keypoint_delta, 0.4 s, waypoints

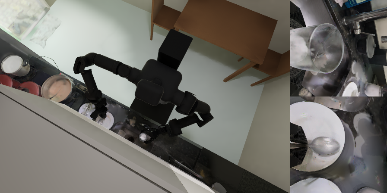R -409 1307 124, -18 90 -39, -90 1 44, 7. L -34 1288 -65, -79 54 -29, -35 0 94, 71. Camera 1357, 0 97 25, 100 0 0

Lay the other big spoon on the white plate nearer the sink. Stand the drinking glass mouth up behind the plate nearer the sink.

R499513500493501506506501501 L478498504512498468481497542
